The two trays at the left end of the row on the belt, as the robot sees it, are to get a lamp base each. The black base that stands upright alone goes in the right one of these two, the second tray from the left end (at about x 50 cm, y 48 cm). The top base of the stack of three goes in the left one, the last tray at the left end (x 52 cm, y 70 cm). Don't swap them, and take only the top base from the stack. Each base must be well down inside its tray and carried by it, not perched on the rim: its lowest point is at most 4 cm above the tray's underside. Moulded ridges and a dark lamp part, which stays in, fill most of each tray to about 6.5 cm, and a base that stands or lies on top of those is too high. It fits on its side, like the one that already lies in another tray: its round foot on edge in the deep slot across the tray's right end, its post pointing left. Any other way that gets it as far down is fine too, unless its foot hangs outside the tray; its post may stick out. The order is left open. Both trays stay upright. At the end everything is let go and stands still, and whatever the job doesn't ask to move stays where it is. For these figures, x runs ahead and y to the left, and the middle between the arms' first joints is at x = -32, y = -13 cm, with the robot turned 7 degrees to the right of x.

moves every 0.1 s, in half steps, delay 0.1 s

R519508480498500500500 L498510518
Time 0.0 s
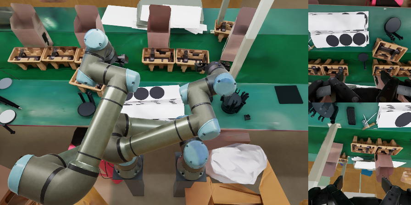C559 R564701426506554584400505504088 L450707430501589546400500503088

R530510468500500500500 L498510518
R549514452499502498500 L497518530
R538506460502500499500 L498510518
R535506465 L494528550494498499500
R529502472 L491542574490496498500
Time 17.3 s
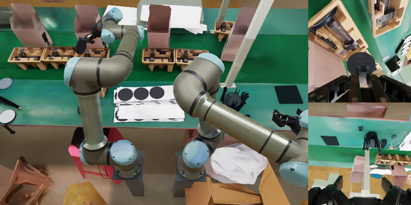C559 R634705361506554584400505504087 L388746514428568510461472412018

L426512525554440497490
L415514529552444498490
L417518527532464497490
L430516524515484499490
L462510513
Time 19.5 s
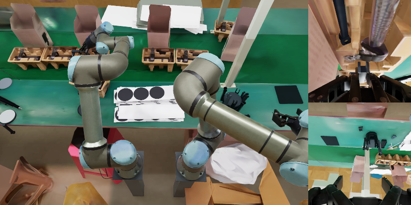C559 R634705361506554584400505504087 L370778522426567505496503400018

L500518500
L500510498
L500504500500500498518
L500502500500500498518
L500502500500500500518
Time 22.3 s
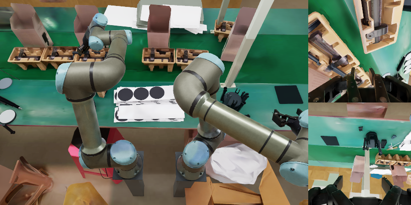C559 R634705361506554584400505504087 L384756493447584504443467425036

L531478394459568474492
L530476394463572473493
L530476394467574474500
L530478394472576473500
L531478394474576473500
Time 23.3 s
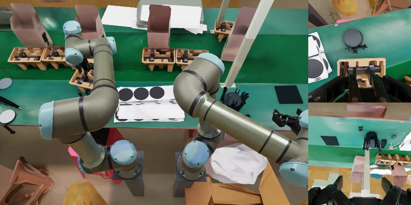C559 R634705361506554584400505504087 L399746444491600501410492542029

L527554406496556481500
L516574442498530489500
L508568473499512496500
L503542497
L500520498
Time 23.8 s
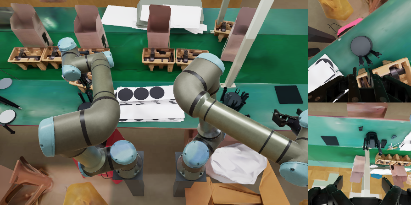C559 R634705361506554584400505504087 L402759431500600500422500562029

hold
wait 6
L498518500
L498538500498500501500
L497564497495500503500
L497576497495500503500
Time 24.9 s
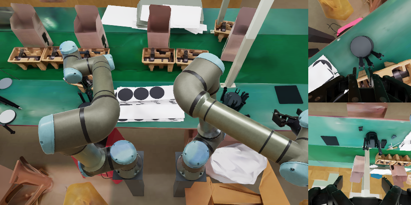C559 R634705361506554584400505504087 L402765432499600499422500562029

L499568498
L500554498
L500540498
L500538498
L500522500
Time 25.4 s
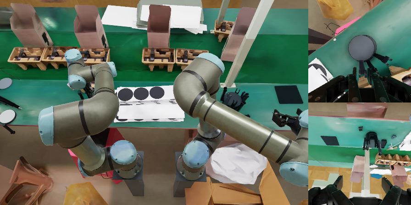C559 R634705361506554584400505504087 L401777431499600498422500562029

L500510498
L500502498498500500472
L500500498500500500472
L500500500500500500473
L500500500500500500483
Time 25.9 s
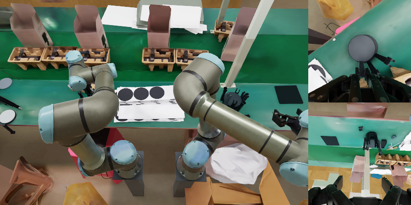C559 R634705361506554584400505504087 L401778431499600498422500562018

L500500500500500500483
L500500500500500500482
hold
hold
hold
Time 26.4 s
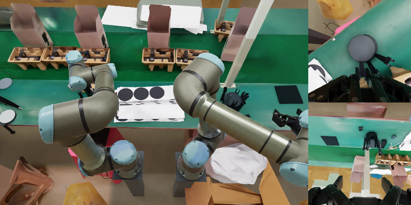C559 R634705361506554584400505504087 L401778431499600498422500562018

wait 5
L502492499500506500490
L505484495500512500490
L513486489500534500490
L519492482500552500490
L521500472500566500490
L520500468500570500490
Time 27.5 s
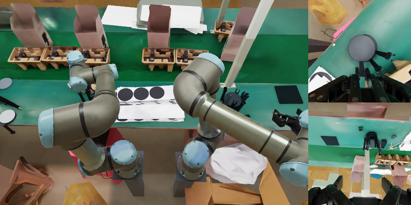C559 R634705361506554584400505504087 L404776428498600498443501582018

L516500467500570500490
L514498468500568500490
L508500475500550500490
L504500482500536500490
L502508492500516500490
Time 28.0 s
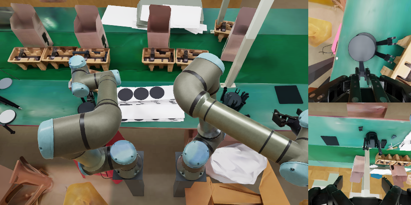C559 R634705361506554584400505504087 L407776421498600499486501599018

L500514498502508500490
L500512502
L500506502
L500502502500500500516
L500500502500500500516
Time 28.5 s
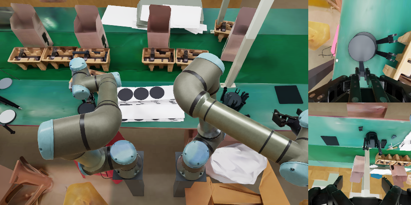C559 R634705361506554584400505504087 L407778420497600499489500599018

L500500502500500500516
L500500500500500500509
hold
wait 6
L500504500498500508500
L500508500498500516500
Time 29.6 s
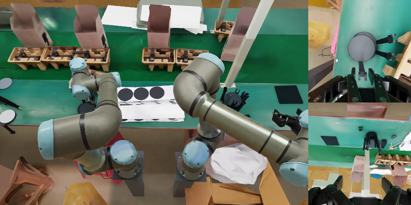C559 R634705361506554584400505504087 L407778421496600499489500599034

L500516500497500530500
L498520500497500540500
L498524501494500550500
L496524501493500554500
L496526501493500554500
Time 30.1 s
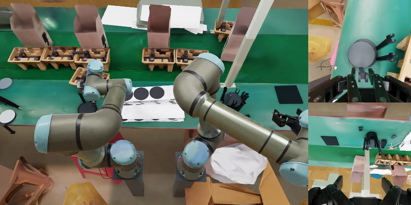C559 R634705361506554584400505504087 L406783421464593496489500599034

L496528499493500554500
L498524500495500548500
L500520500496500544500
L500514498497500530500
L500510498497500520500
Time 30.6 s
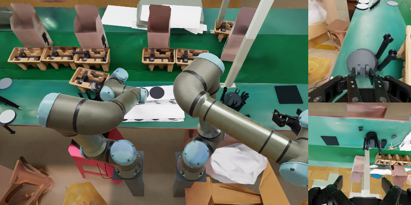C559 R634705361506554584400505504087 L406788421433574492489500599034

L499506498498500508500
hold
L500502500500500500466
L500500500500500500466
L500500500500500500467
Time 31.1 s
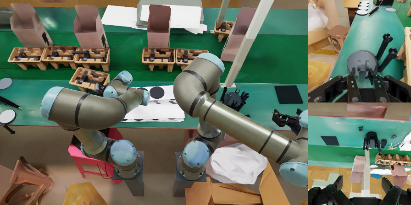C559 R634705361506554584400505504087 L406788421431571492489500599019

L500500500500500500482
L500500500500500500483
L500500500500500500482
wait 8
L501482494
L501466488
L504434484
L504418482
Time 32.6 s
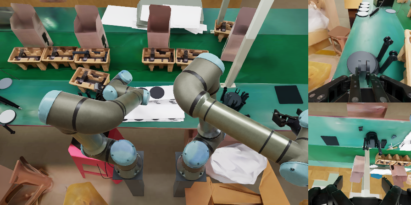C559 R634705361506554584400505504087 L406783419430571491489501599018

L503392486
L502382490
L503390497
L502412499
L500452500
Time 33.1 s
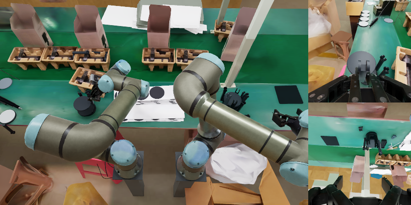C559 R634705361506554584400505504087 L406760416430571491489501599018

L500480500
hold
hold
L486492517502498500490
L471484534504498501490
L445472565518484502490
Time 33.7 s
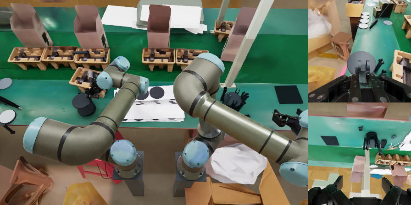C559 R634705361506554584400505504087 L404756419430571492488500599018

L429466582530472505490
L418464593548454507490
L420468592556448507490
L421474590564442507490
L421480588562442507490
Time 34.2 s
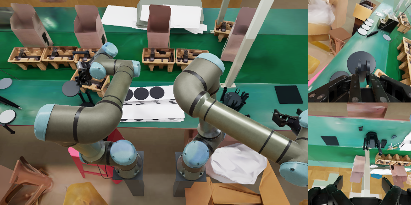C559 R634705361506554584400505504087 L387749438430571494457465583018

L421486588562442507490
L421488588562442507490
L419492588565442505490
L419494588565442505490
L419496588565444505490
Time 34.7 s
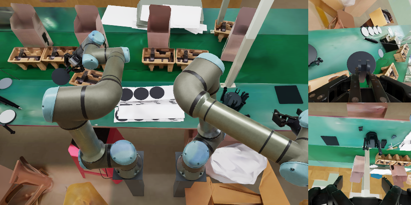C559 R634705361506554584400505504087 L368747458429570496432432529018

L419496588565444505490
L418496585565444503490
L418498585565442503490
L420498584563442503490
L420498584563442503490
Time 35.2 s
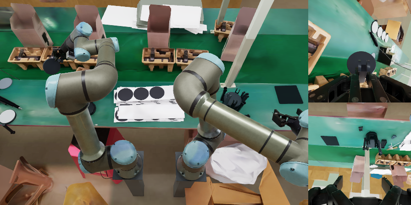C559 R634705361506554584400505504087 L350746478427569499437433462018

L418496583566444501490
L418498583566444501490
L420500584566444501490
L421502582566444501490
L419506581566446499490
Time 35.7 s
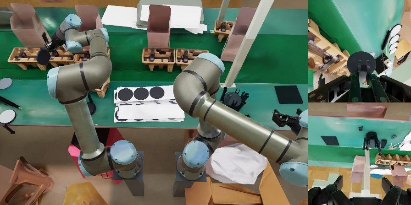C559 R634705361506554584400505504087 L332746497426567501468466412018

L416508585566446499490
L415514591552456498490
L414516593539466499490
L430516576519484498490
L447514557508492500490
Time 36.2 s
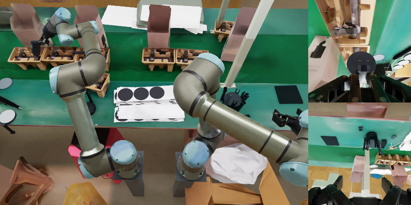C559 R634705361506554584400505504087 L313748517426567504498504400018

L475510527
L489506512
hold
L498496500
hold
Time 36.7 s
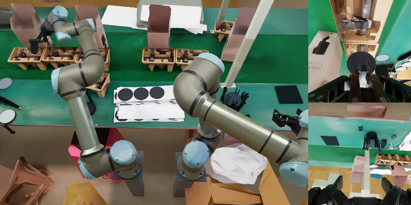C559 R634705361506554584400505504087 L309750521426567503499504400018

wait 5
L505512503
L511524507
L513540507
L511548505499498498490
L506560501
L504568501
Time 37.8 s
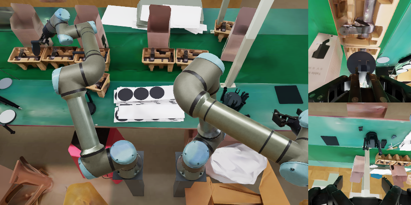C559 R634705361506554584400505504087 L311756522426567503500504400018

L504578501
L504586501
L504584501
L504578501
L504558501
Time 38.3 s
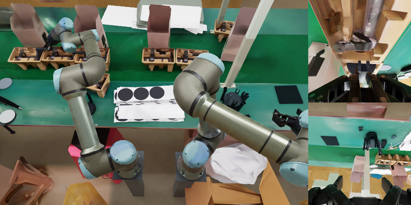C559 R634705361506554584400505504087 L311773522426567503500504400018

L504544501
L502532500
L502532500
L502524500
L502516499
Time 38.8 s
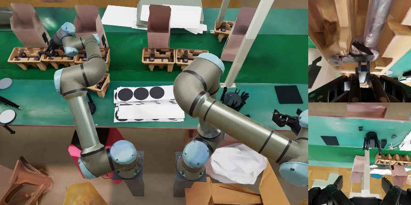C559 R634705361506554584400505504087 L311779522426567503500504400018

L502508499500500500518
L502508499500500500518
L502504500500500500518
L502504500498502500511
L502504500
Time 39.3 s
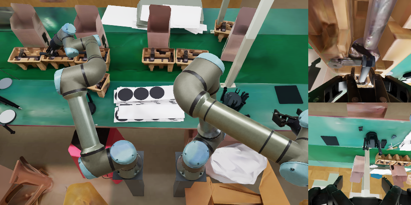C559 R634705361506554584400505504087 L311780522426567503500504400036

hold
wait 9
L508480500
L515460499
L526424494500498500540
L531402489502498500540
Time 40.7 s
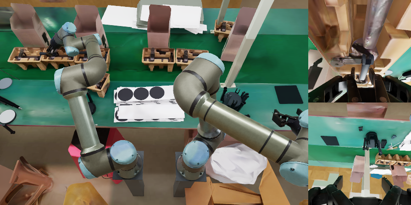C559 R634705361506554584400505504087 L314775522426568503499503400036

L542392477502500500540
L545396468502500500539
L542410463500500500527
L535426467500500500516
L519458480
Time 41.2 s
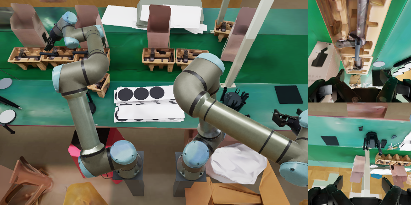C559 R634705361506554584400505504087 L323754515427568503499503400088

L506478491
L498494500
L498494500
L498494500
L498494500
L498496500
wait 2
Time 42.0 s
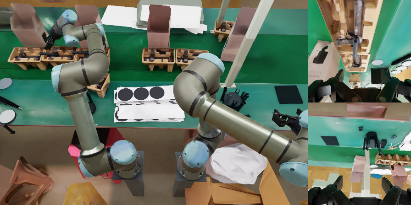C559 R634705361506554584400505504087 L324752514426568503499503400088

hold
hold
hold
hold
hold
